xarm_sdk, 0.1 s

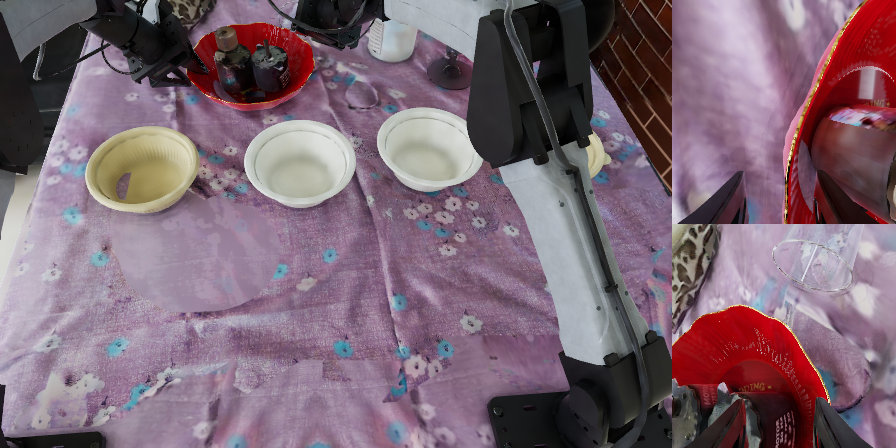R 612 -35 91, 60 45 -66, 8 -86 -51, 36. L 581 156 34, 33 -47 -82, 10 -85 52, 35. Camera -82 -6 557, 55 -8 -83, -9 -100 4
right.set_servo_cartesian([612.4, -35.2, 90.8, -142.3, -33.4, -17.6])
right.set_gripper_position(308)
left.set_servo_cartesian([580.9, 155.9, 33.6, 147.5, -13.4, 15.0])
left.set_gripper_position(303)

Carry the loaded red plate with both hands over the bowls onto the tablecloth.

right.set_servo_cartesian([574.0, -57.9, 76.6, -146.7, -28.2, -14.8])
right.set_gripper_position(345)
left.set_servo_cartesian([564.2, 177.1, 72.6, 147.6, -13.6, 14.8])
left.set_gripper_position(338)
